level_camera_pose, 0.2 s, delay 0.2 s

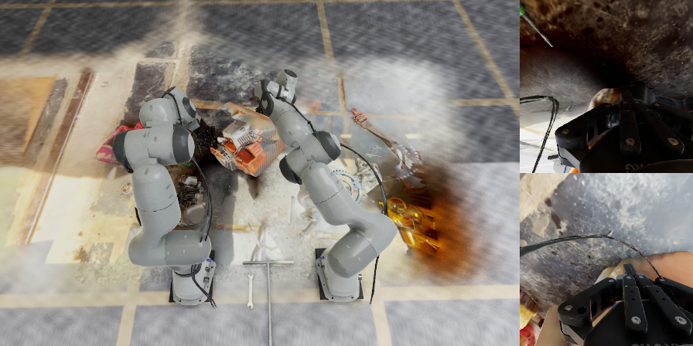R -6 1184 897, -39 91 -14, 76 24 -61, 0. L -237 1156 750, 44 87 -24, 48 0 88, 0. Camera 1232, -1 89 46, 100 1 0
R498796474461591486576524439000 L441789438544587476548500588000

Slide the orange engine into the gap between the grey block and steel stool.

R498796474461591485576523439000 L441789439544586475561491579000
